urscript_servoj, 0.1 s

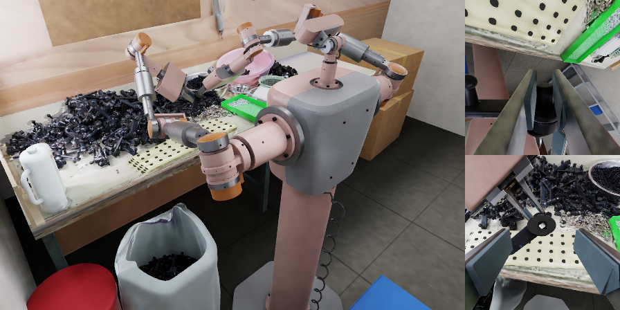R joints 18 104 10 -83 57 94 86, 475 74 245, 74 15 -65, 16 -99 -4, 59. L joints -158 -99 106 -57 -68 117 -82, 542 92 187, -34 -64 -69, 58 -72 38, 14. Camera -487 752 740, 63 -53 -56, -64 -77 0
servoj([0.3072, 1.8164, 0.1752, -1.4465, 0.9948, 1.6352, 1.4990]) # right
rq_move(61) # right
servoj([-2.7625, -1.7315, 1.8489, -1.0033, -1.1858, 2.0355, -1.4308]) # left
rq_move(208) # left

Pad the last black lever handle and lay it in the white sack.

rq_move(59) # right
servoj([-2.7365, -1.6767, 1.8682, -1.0405, -1.2206, 2.0092, -1.4725]) # left
rq_move(255) # left
